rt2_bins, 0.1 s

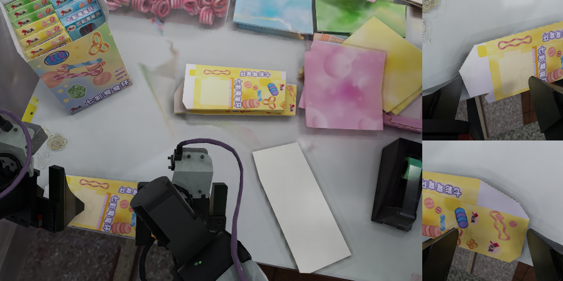R 264 81 35, 49 37 -79, 33 -92 -22, 87. L 238 286 53, 60 -24 -76, -6 -97 25, 87. Camera 157 -16 697, 37 11 -92, 28 -96 0

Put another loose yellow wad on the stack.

0 128 128 128 128 128 128 0 128 128 127 128 128 127 0
